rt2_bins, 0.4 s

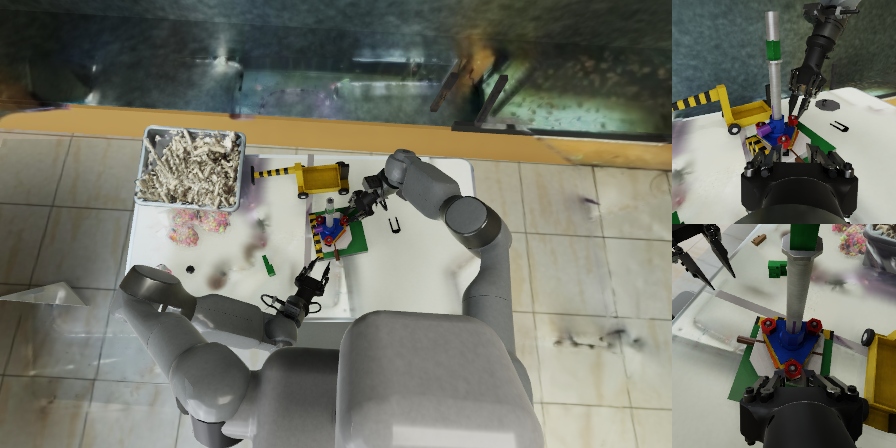R 519 15 95, -23 45 -86, 88 47 1, 26. L 360 83 145, 84 -33 -43, -37 -93 0, 37. Camera 70 47 1388, 32 0 -95, 5 -100 1

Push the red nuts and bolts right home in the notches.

0 128 128 128 128 128 128 139 128 128 128 128 128 128 148
